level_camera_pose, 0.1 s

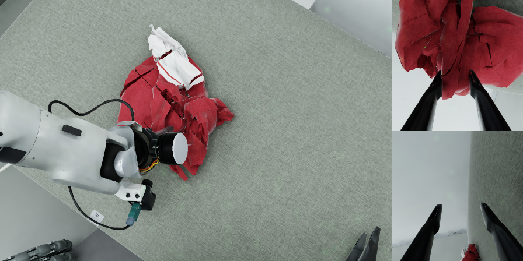R 256 738 34, 46 17 87, -10 98 -14, 41. L -55 730 193, 40 76 51, -90 42 10, 24. Camera 812, 0 97 26, 100 0 0
R564685259546517587490598486041 L486683298540576551410542510024

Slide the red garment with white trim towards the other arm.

L488683295539576552409542508000
